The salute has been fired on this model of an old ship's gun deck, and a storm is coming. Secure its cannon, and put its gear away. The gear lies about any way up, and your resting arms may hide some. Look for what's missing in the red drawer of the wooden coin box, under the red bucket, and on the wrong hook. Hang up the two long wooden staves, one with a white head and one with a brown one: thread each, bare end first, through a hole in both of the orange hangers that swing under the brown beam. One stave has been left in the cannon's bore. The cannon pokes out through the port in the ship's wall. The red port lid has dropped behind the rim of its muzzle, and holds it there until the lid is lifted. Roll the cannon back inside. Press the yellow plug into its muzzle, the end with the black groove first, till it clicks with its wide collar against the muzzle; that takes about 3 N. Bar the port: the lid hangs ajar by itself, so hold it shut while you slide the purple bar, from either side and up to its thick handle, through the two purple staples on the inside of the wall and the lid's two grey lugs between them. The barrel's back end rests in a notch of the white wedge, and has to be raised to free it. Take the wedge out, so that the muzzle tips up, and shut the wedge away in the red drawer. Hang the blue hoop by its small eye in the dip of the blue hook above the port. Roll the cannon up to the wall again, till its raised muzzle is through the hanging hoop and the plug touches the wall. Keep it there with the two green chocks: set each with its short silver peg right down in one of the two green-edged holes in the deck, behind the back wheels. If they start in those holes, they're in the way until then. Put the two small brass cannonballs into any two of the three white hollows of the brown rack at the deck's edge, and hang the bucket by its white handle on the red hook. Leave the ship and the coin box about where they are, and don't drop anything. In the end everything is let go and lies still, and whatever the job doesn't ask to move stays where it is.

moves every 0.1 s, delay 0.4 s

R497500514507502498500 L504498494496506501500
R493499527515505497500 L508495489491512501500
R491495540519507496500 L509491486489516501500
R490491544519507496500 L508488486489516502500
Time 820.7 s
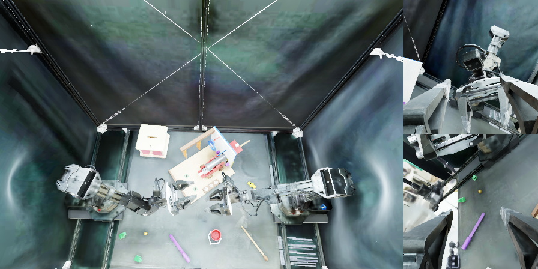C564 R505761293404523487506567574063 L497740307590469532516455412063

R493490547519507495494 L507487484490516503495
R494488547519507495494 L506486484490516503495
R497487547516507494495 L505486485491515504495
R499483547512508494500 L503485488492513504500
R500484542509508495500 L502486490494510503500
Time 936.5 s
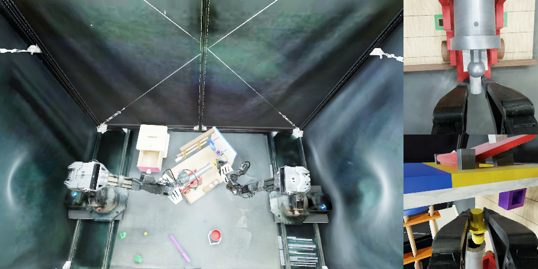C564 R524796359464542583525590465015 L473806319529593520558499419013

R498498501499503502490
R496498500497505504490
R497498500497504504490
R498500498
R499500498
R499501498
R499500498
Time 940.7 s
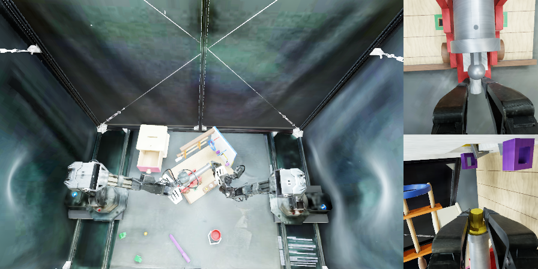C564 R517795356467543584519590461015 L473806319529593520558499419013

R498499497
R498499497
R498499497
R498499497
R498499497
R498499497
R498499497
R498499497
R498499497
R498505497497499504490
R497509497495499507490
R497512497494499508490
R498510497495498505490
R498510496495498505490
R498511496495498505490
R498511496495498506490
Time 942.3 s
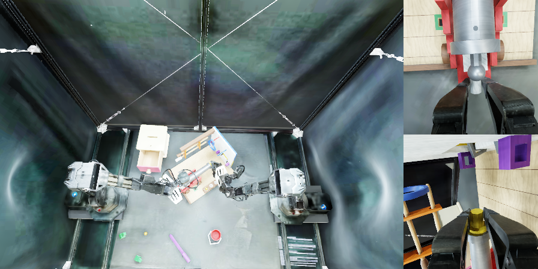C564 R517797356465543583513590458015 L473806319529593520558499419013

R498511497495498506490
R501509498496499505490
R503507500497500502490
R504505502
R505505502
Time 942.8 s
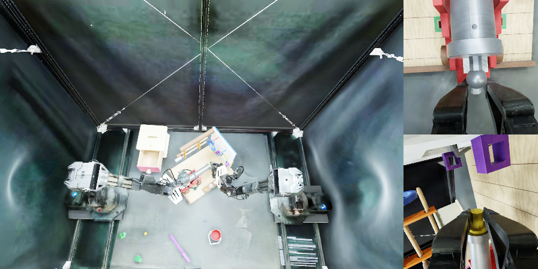C564 R515800355460545580505588452015 L473806319530593520558499419013

R505505502
R505505502
R505504502
R505504502
R505505502
R505505502
R505505502
R505505502
R505505502
R505504502
R505505502
R505505502
R505504502
R505505502
R505505502 L498500499
R505504502 L496499497
R505505502 L495500496
R505505502 L492500495
R505505502 L492500494
R505505502 L493501493
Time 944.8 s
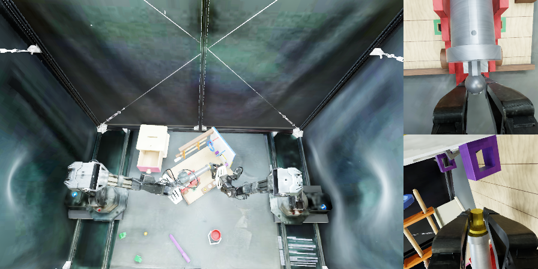C564 R515801354458546579503587451015 L472806319529593520559499419013

R505505502 L496500494
R505505502 L497500495
R505505502 L498501496
R505504502 L498501496
R505505502 L498501496
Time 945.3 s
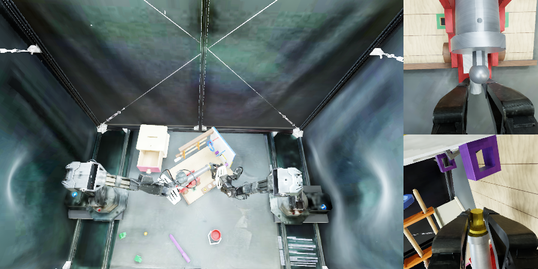C564 R515801354458546579503587451015 L470806319529593521559499419013

R505505502 L498501496
R505505502 L498501497
R505505502 L499501498
R505504502
R505505502
R505505502
R505505502
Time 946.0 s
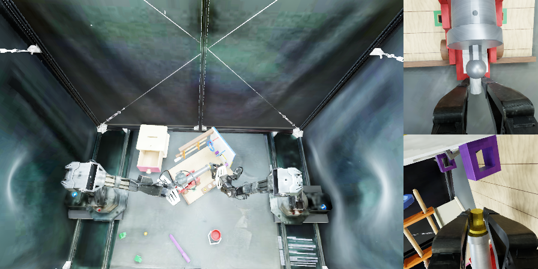C564 R515801354458546579503587451015 L470806318529593520558499419013

R505505502
R505505502 L493500495
R505505502 L484500489
R505505502 L480499486
R505504502 L479499485
R505505502 L477496485
R505504502 L474493484
R505505502 L476481486
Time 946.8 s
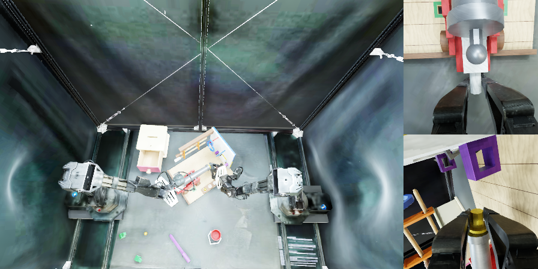C564 R515801354458546579503587451015 L466806315530593520559499419013

R505505502 L479472488
R505504502 L485475492
R505504502 L491488496
R505504502 L497497499
R504496502503501495490
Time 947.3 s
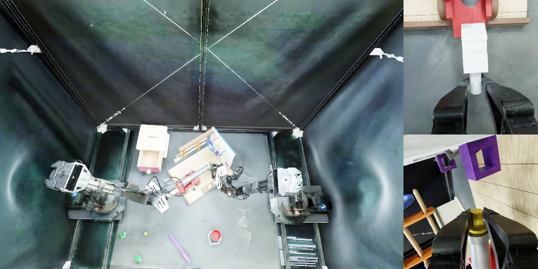C564 R515801354458546579503587451015 L456799308531593520559498419013

R503487502507501489490
R502479501510501486490
R503474502511502486490
R501481501507502492490
R500482500506502492490
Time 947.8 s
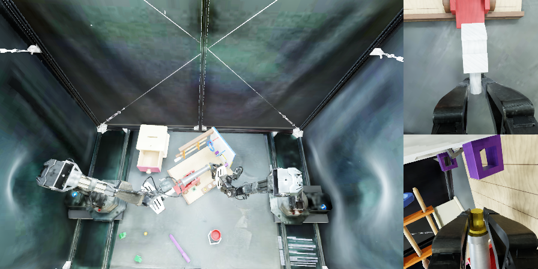C564 R515800354460545580511589455015 L454796307530593520559498419013

R499482500507502491490
R499481500507502491490
R499486499504501496490
R499488498503501497490 L502499500
R499488498503501497490 L502499500
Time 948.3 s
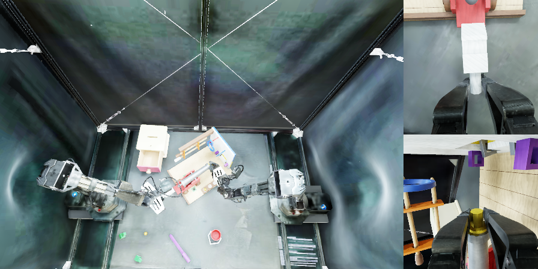C564 R515793355469540586529590468015 L454797307529593520559499419013

R499488499504501496490 L502498500
R498488498504501496490
R498488498504501495490
R498491498502501496490
R499495499
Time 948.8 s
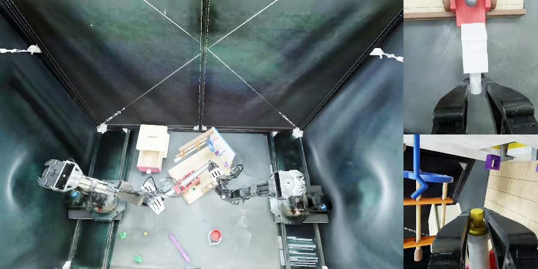C564 R515788354474536589537589475015 L454797307529593520558499419013

hold
hold
hold
R500499499499500501519 L496489509497496502490
R500499499499500501519 L492477517494491504490
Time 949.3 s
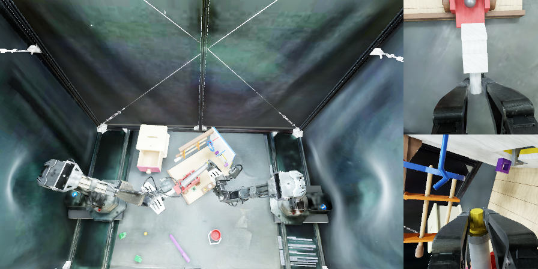C564 R514785354476534591543588479015 L454796307529593520558499419013

R501499500499501501515 L491473522493488504490
R507496495 L490471523492486504490
R510492486 L489470523492486504490
R511491484 L491472521492487503490
R508494476497504502500 L490472523492487503490
R507500471494506503500 L489472524492486504490
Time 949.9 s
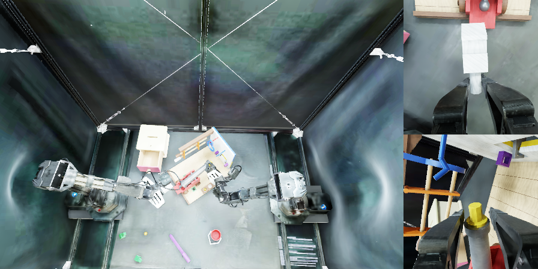C564 R513785351474535590543588479033 L451788312522596516566497425013

R507502475493507503500 L491475522493487504490
R503503474492508504500 L491480521493488503490
R502505473491509505500 L491483520492488503490
R501507470491509505500 L490485522492487504490
R500511468490509504500 L490489522492487504490
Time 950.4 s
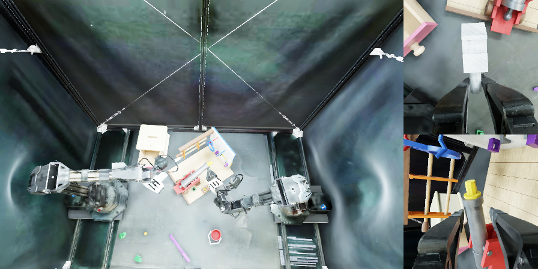C564 R513783337474539588539588473033 L446777322514599508579494439013

R499512469490510504500 L491492522492487504490
R499513470490510504500 L491495522492488504490
R500512470490509504500 L490498522492488504490
R499512469490509504500 L491501522492487504490
R499512470491509504500 L490504522492487504490
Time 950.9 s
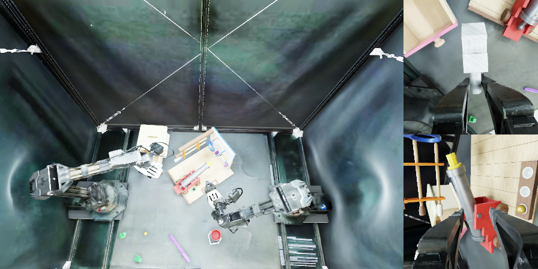C564 R511785320477549584528586458033 L442771331508600499589493455013

R498512470491510504500 L490506522492487504490
R498512469490510504500 L490508522492488504490
R498512470490509503500 L490508521493488504490
R497511470490509504500 L490509522492488504490
R497511469490509504500 L490509522492487504490
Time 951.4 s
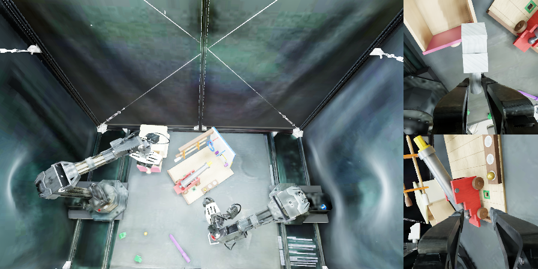C564 R508788303479560578517580443033 L438771340502599488596494472013

R497511470490509504500 L490508522493487504490
R499509483490523518500 L493505514495491503490
R501506498489538532500 L497501506498495501490
R502505507488546540500
R502504510489547542500
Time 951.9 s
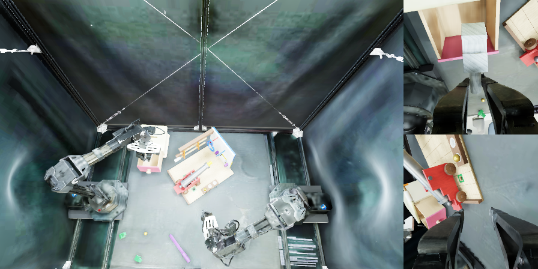C564 R505791285480570569505571430033 L434775349499598478599499489013

R502505510489547542500
R502504509489547542500
R502504509489547542500
R502504509489547542500
R501503508489547542500
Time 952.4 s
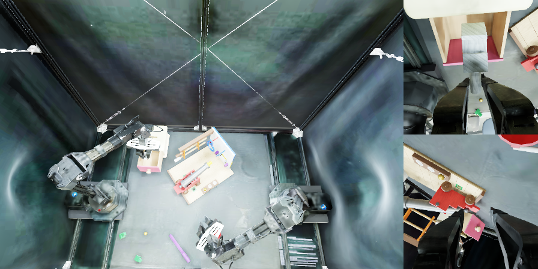C564 R505791283480571568433541438033 L433776351498597476600500492013

R501503508488547542500
R501503508488548543500
R501504509488548543500
R501504510488548543500
R501503510488548543500
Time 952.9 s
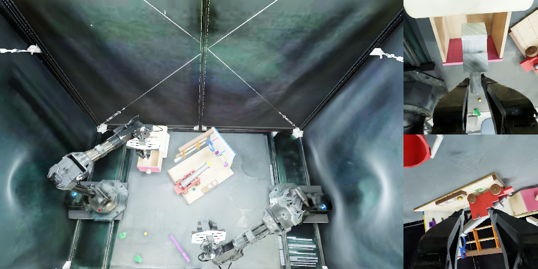C564 R506792282480570568406466508033 L433776351499597476600500493013

R500503510488548543500
R500503510488548543500
R500502511488549544500
R500502511488549544500
R490504500488536530500
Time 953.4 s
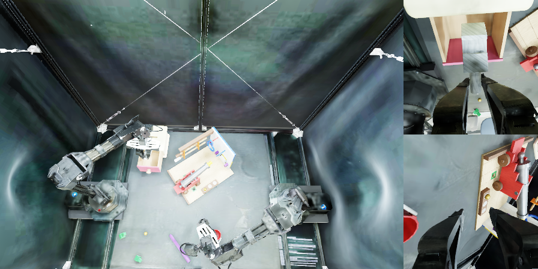C564 R506792282480570568465430562033 L433776351499597476600500493013

R481506489487522516500
R481508488489513507500
R480510486488511506500
R478511483487512507500
R479509486488511507500
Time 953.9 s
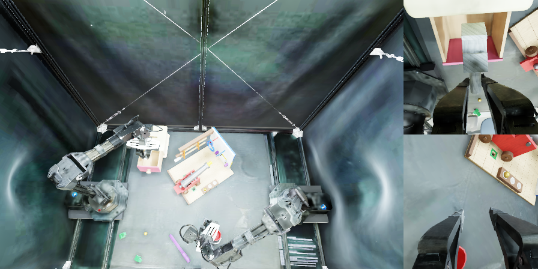C564 R503793277480573565549450571033 L433776351499597476600500493013

R477509485488511507500
R475509481487511507500
R477508485488510506500
R477508484487511507500
R476508485487511507500
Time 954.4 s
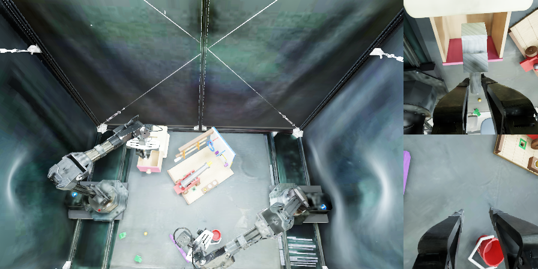C564 R495796266480582554561467572033 L433776351499597476600499493013

R477508485488510506500
R484505495492508504500
R486504498493508504500
R487503498494507504500
R486503498494507503500
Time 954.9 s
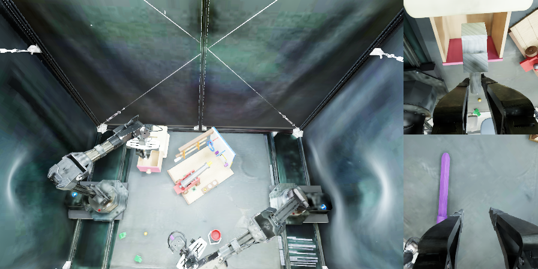C564 R486799256477587543569484570033 L433776351499597476600499493013

R488503499494506503500
R490502500495506502500
R490501502495506502500
R490501502496505502500
R491501502496505502500
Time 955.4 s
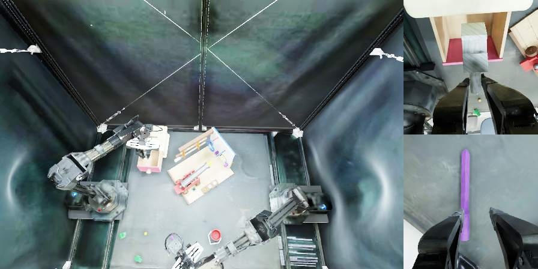C564 R481801250475590536574494567033 L433776351499597476600499493013

R491501503496505502500
R494500504496505501500
R495499506497505501500
R496499508498504501500
R496499509499504500500
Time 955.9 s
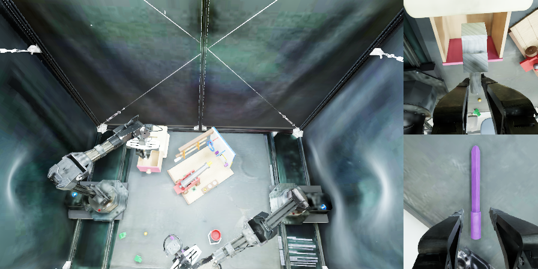C564 R479802247473591533575499566033 L433776351499597476600499493013

R496499509499503500500
R496499509499503500500
R497499508499503500500
R497499508
R497499507
